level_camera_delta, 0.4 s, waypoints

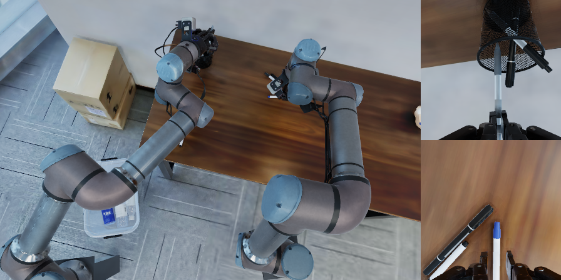R 346 1080 531, 1 100 1, 2 0 -100, 26. L 47 936 705, 44 44 78, -87 0 49, 8. Camera 1854, 5 96 29, 100 -5 0

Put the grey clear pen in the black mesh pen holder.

R503521500499499500501 L499543500499500501492
